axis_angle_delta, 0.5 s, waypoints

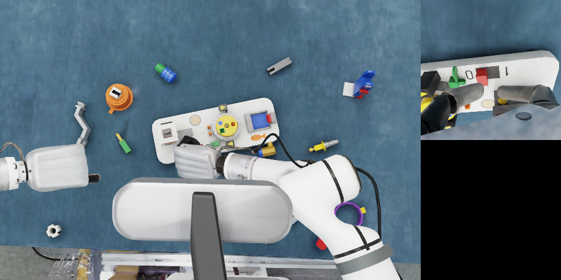R 328 78 67, 27 3 -96, -9 100 1, 15, tips 0 96 120, -16 111 149, -14 79 81, -30 80 71, -46 83 61. L 252 314 222, -24 -5 -97, 21 -98 0, 25, tips 0 91 123, 20 116 146, 18 80 82, 34 81 71, 54 79 71. Camera 199 41 1120, 15 0 -99, 1 -100 0

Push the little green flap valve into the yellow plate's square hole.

right position: 0.0 -3.5 -1.0; rotation: -0.76 0.28 -0.59 0.3; gripper: 1.2; index: 0.0 0.0 0.0; little: 0.0 0.0 0.0
left position: -0.1 0.0 0.1; rotation: -0.42 0.90 -0.12 0.8; gripper: 3.0; thumb: 0.0 0.1 -0.1; index: 0.0 -0.1 0.0
